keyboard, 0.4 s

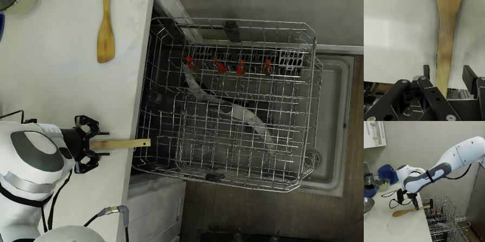R -424 829 24, 26 97 1, -1 -1 100, 49. Camera 856, -25 96 9, 97 25 0

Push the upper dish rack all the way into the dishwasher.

> r49 x1
